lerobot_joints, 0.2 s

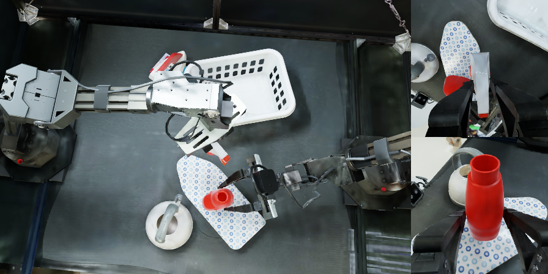R joints 11 0 57 -10 -38 5, -113 -58 115, -30 88 -36, 94 33 2, 45. L joints 1 27 -37 -1 100 -134, -7 -15 225, 0 -1 -100, 69 -72 0, 20. Camera -211 -6 956, 28 1 -96, 8 -100 1
{"right_j1.pos": 11.2, "right_j2.pos": 0.3, "right_j3.pos": 57.1, "right_j4.pos": -10.4, "right_j5.pos": -37.9, "right_j6.pos": 4.6, "right_grip.pos": 74, "left_j1.pos": 0.8, "left_j2.pos": 27.0, "left_j3.pos": -37.4, "left_j4.pos": -0.5, "left_j5.pos": 100.1, "left_j6.pos": -134.5, "left_grip.pos": 32}

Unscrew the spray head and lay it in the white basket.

{"right_j1.pos": 16.5, "right_j2.pos": -5.7, "right_j3.pos": 60.9, "right_j4.pos": -7.3, "right_j5.pos": -34.2, "right_j6.pos": 4.2, "right_grip.pos": 0, "left_j1.pos": 5.0, "left_j2.pos": 28.7, "left_j3.pos": -38.2, "left_j4.pos": 0.1, "left_j5.pos": 99.9, "left_j6.pos": -130.3, "left_grip.pos": 0}
